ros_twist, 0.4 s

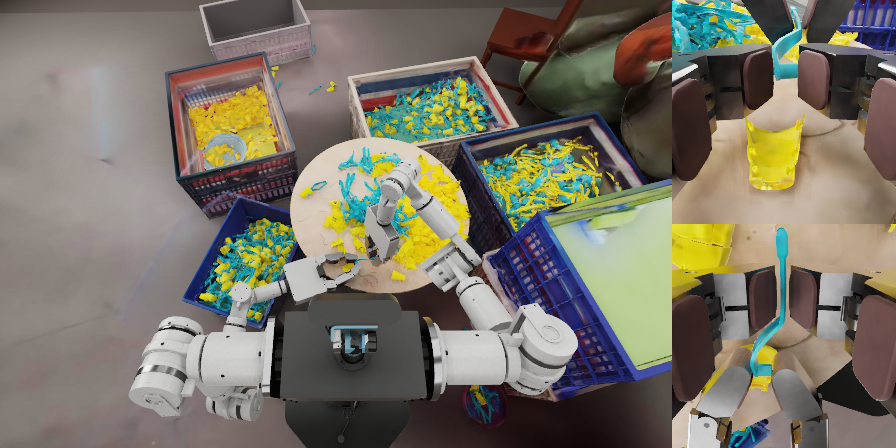R 416 -108 51, -8 3 -100, -92 -39 6, 21. L 404 -46 45, 36 -93 -11, -93 -36 1, 22. Camera -102 27 1354, 46 1 -89, 0 -100 -1

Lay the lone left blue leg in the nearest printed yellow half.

right_twist: {linear: {x: 0.000, y: -0.003, z: 0.007}, angular: {x: -0.02, y: -0.01, z: 0.00}}
right_gripper: {position: 0.021}
left_twist: {linear: {x: 0.000, y: 0.000, z: 0.000}, angular: {x: 0.00, y: 0.00, z: 0.00}}
left_gripper: {position: 0.022}
